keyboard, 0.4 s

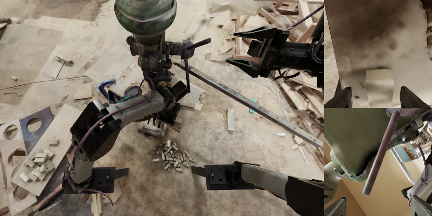R 188 290 269, -93 17 32, -3 84 -54, 57. L 63 691 201, 26 96 -8, 41 -4 91, 45. Camera 718, 1 94 35, 100 -1 0

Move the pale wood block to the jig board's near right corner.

L> a18 r48 s25
